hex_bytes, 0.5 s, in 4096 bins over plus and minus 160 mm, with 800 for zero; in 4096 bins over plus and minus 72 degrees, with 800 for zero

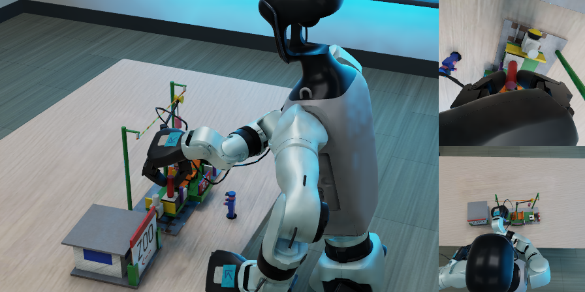R -105 758 1173, 5 97 23, -100 3 5, 13, tips -10 71 124, -9 92 122, -47 42 56. L 49 800 939, 40 57 72, -87 0 49, 30, tips 11 60 126, 12 98 130, 46 40 54. Camera 861, 0 50 87, 100 0 0

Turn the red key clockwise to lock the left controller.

7F77F980A82D8018F1FFF8008008008008008008008008008008008008008008009DF800800800800800800800800800
